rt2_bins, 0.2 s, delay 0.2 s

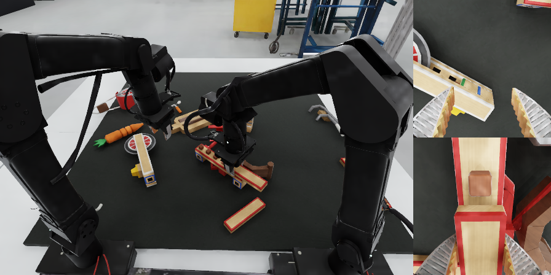R 238 -64 78, 5 -10 -99, 75 -65 11, 31. L 292 157 163, 14 -9 -99, -56 -83 -1, 48. Camera -195 -3 566, 75 4 -66, 4 -100 -1

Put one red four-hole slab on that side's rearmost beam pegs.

0 128 129 140 128 128 128 255 128 128 128 128 128 128 121
